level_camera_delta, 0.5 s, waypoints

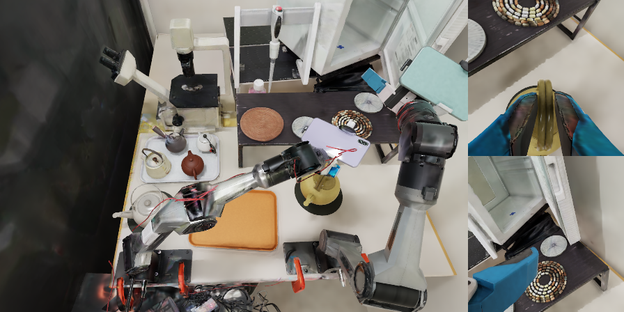R 380 466 506, 33 39 86, 84 28 -46, 110. L 293 705 418, 53 73 44, 74 -14 -66, 18. Camera 905, -1 84 54, 100 1 0

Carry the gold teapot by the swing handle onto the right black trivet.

R500500500500500500499 L514520510500499500482
